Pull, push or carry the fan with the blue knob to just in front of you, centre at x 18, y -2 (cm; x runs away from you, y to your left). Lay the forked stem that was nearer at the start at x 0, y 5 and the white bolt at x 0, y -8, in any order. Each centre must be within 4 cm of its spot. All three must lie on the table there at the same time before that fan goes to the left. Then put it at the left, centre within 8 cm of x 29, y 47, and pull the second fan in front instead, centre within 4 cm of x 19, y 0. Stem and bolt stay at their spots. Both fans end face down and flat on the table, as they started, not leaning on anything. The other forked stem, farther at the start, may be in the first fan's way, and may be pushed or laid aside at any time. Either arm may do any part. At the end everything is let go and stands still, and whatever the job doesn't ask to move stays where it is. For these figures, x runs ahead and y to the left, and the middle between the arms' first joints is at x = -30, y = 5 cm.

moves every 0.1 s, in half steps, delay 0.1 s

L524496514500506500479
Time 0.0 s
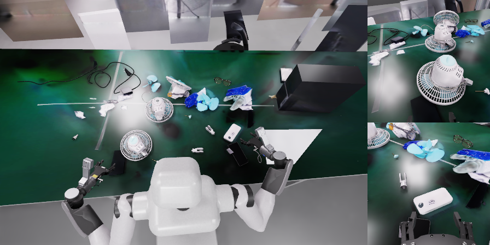C563 R590780369460557572587499549070e584766252 L384778324525556579595502469070e420755211

L546494525498514501479
L580488545497524503487e451476498
L600486558496530506500e433470506
L624486563495536504500
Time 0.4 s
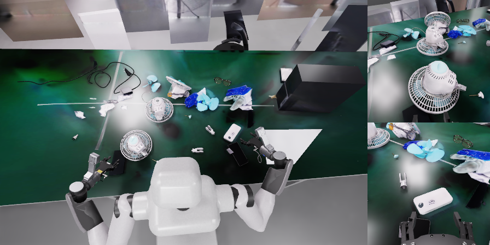C563 R590780369460557572587499549070e584766252 L397776332534558574590503457050e414753214

L629482567497538503500
L631482566497538503500
L630488565498538505500e410490584
L631498558498540505500e416490597
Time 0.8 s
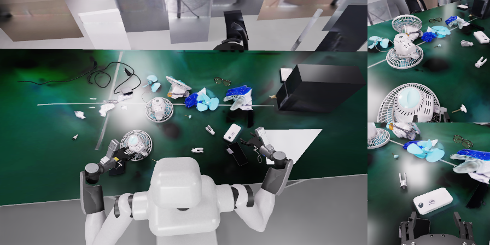C563 R590780369460557572587499549070e584766252 L423774346549561562577504436050e399752226

L636506549496540506500
L634516545495538504500
L635524538497540503500
L631536529498540505500
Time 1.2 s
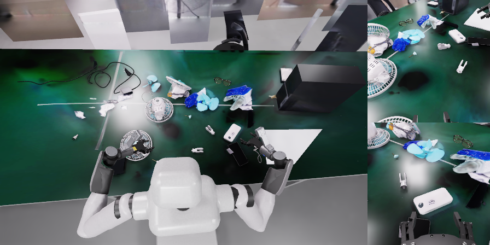C563 R590780369460557572587499549070e584766252 L447776353561564547559503419050e389752245

L629544523498538505500
L629552515495538504500
L629558510497536503500
L627562505497536503500
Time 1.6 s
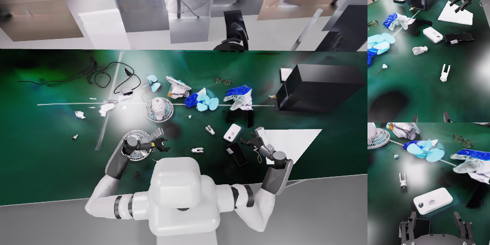C563 R590780369460557572587499549070e584766252 L476788357569567525532503405050e393757269

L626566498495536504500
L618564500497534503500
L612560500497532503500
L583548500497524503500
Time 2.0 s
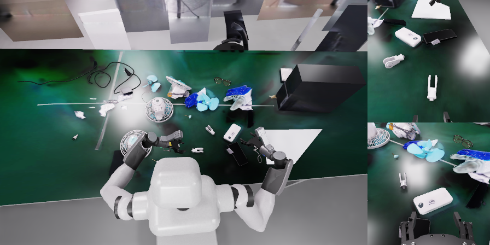C563 R590780369460557572587499549070e584766252 L497800357572569509511501401050e403762283

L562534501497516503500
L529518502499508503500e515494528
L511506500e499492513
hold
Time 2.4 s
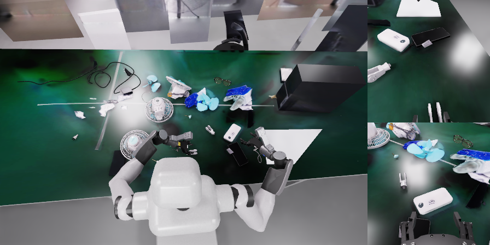C563 R590780369460557572587499549070e584766252 L508805357571570501501500400050e410762292

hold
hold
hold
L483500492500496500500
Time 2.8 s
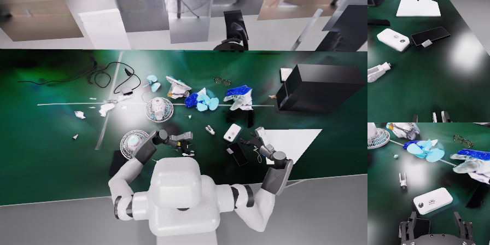C563 R590780369460557572587499549070e584766252 L507806357571571501501500400050e409762291

L465500485
L445500474500492500500
L433500468500490500500
L443502471498490501500
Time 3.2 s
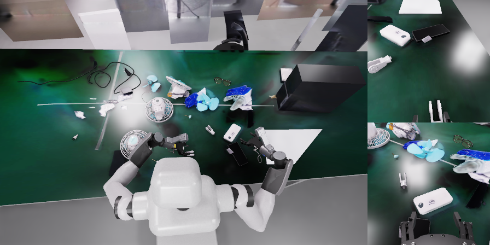C563 R590780369460557572587499549070e584766252 L497806353571571504506501400050e403761285

L455500478498492501500
L479498487
L493500494e487492495
Le494494501
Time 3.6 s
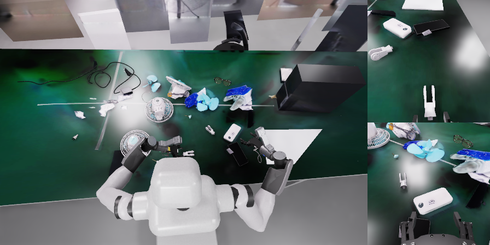C563 R590780369460557572587499549070e584766252 L492806350570571507510500400050e398760279

hold
hold
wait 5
L514512502
L528524503
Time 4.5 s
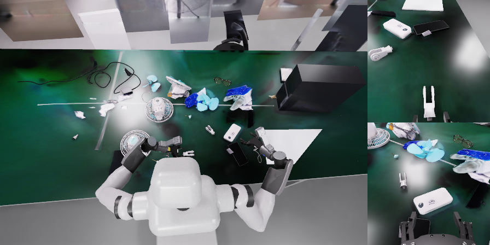C563 R590780369460557572587499549070e584766252 L493806350570571506509500400050e399760280

L537538505
L543542507
L537536505
L528528503
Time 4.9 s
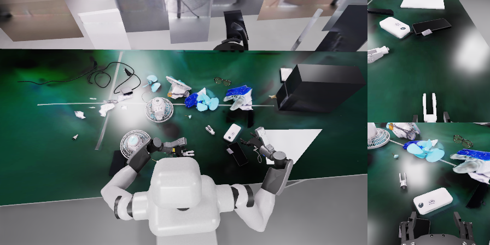C563 R590780369460557572587499549070e584766252 L501813351571571506509499400050e403763282

L512518503
L503508503
L499504503
hold
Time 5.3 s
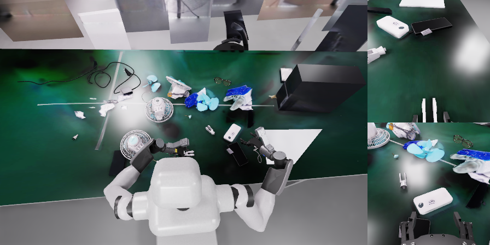C563 R590780369460557572587499549070e584766252 L502815351570571506509500400050e405764282

hold
hold
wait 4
L500500500500502500460
L500500500500502500460
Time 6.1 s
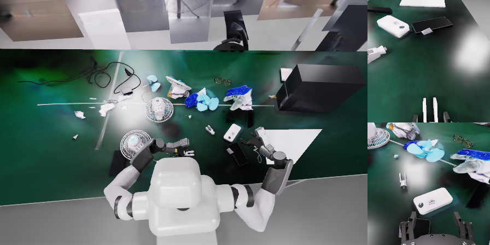C563 R590780369460557572587499549070e584766252 L502815351570571506509500400038e405764282

L500500500500500500471
L502500499500500500485
L502500499500500500485
L502500499500500500485
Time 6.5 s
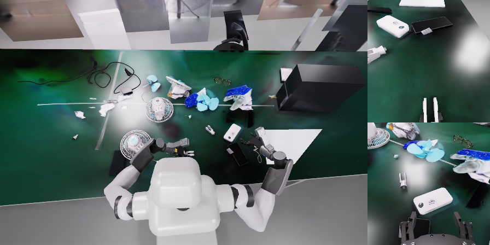C563 R590780369460557572587499549070e584766252 L502815351570571506509500400024e405763283

L497478497
L493456494
L489434494
L489426494
L494450496
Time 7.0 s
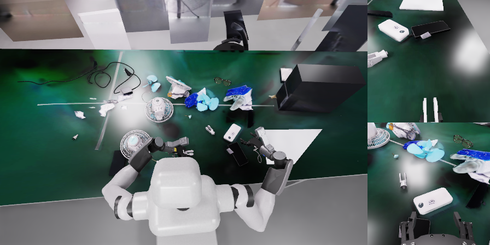C563 R590780369460557572587499549070e584766252 L500805350570571506509500400024e403762283

L497478499
L499494498
L499496498
L500496500
L500496500
L501494497
L501496497
L499496498
L500496500
L500496500
L501496497
L501496497
L483496486
L464496472
